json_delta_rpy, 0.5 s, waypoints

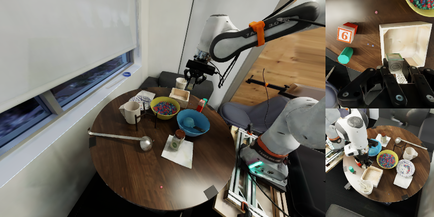R 493 -58 150, 9 -8 -99, 96 25 7, 30. Camera 312 572 468, 38 -66 -65, -81 -57 12

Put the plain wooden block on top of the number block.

{"arm": {"position": {"x": -91.5, "y": 13.1, "z": 1.4}, "rotation": {"roll": -0.4, "pitch": -0.2, "yaw": -13.9}, "grip": 0.00}}
